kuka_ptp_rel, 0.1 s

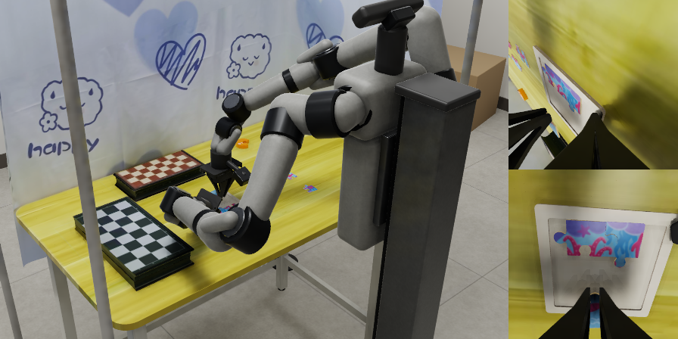R joints -61 -12 -86 -43 -39 -37 -54, 424 118 35, 0 1 -100, -7 100 1, 7. L joints 18 52 4 -114 -84 -56 -5, 371 183 13, 35 -67 -65, -9 67 -74, 0. Camera -818 1024 969, 67 -55 -49, -64 -77 0

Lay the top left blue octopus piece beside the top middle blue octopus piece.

R: PTP_REL {A1 -0.92, A2 3.52, A3 -0.73, A4 -1.14, A5 -0.24, A6 -0.64, A7 2.23}
R: GRIP(0.0)
L: PTP_REL {A1 -0.03, A2 -0.06, A3 -0.06, A4 0.11, A5 -0.05, A6 -0.01, A7 0.20}
